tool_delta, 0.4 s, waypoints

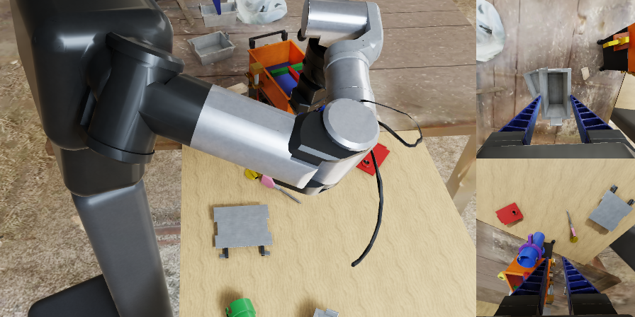R 150 684 768, -3 99 16, -83 6 -55, 30. L -61 684 1266, 23 97 5, 23 -1 -97, 62. Camera 895, 0 73 69, 100 0 0

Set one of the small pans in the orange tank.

R551541506501510490501 L525552466495500521459
